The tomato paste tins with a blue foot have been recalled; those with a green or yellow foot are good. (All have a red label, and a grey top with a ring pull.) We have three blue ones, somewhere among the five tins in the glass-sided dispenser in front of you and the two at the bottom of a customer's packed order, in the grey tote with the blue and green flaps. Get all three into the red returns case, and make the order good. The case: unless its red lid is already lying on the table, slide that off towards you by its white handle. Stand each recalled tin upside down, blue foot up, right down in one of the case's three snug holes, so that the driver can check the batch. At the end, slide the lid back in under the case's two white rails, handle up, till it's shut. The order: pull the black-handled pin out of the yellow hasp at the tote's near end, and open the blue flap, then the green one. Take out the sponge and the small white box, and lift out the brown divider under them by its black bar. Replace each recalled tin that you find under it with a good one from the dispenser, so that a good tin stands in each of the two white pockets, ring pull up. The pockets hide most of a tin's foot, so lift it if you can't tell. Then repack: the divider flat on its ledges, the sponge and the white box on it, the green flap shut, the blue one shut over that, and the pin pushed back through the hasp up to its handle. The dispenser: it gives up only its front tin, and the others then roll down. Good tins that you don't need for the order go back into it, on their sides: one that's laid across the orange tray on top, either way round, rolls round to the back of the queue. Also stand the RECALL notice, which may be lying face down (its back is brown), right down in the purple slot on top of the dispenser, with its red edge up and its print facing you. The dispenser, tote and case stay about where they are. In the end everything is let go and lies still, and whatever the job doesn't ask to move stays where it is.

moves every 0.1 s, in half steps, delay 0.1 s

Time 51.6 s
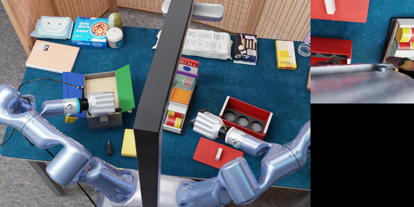C561 R547825408512591540404500529076e613739354 L450827425499599514600500508078e393734382

L485508522500494500500
L486506518500494500500
L490504515
L494504513500496500500
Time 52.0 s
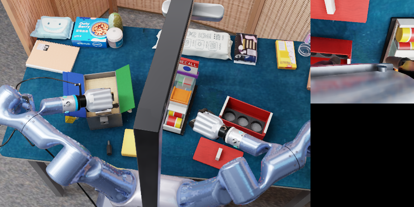C561 R547825408512591540404500529076e613739354 L447829430498599514599500512078e393736383

L494504513
L492504513500496500500
L492504513
L495502507
